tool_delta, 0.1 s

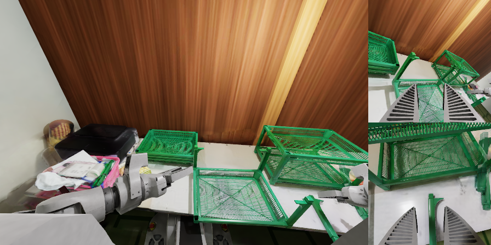R 621 544 304, 13 88 46, 96 1 -28, 59. L -1 396 327, 72 33 61, 67 -58 -47, 54. Base. Camera 659, 0 50 87, 100 0 0

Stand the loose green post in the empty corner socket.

R481503527499492499501 L496509510498495509501 B500500500
